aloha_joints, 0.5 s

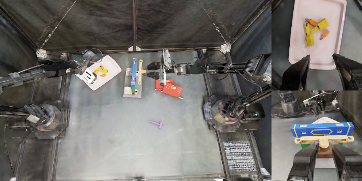R joints -37 4 44 131 41 -147, 199 -42 158, 11 96 -28, 99 -12 -2, 19. L joints 45 -12 49 2 29 -6, 227 247 72, 28 -28 -92, -66 -75 3, 49. Camera -171 24 869, 35 -2 -94, -4 -100 1
[0.789, -0.215, 0.854, 0.030, 0.508, -0.110, 0.80, -0.654, 0.062, 0.776, 2.279, 0.718, -2.567, 0.30]

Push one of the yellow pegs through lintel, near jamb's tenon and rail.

[0.789, -0.215, 0.854, 0.030, 0.508, -0.110, 0.81, -0.636, 0.073, 0.760, 2.294, 0.725, -2.571, 0.00]
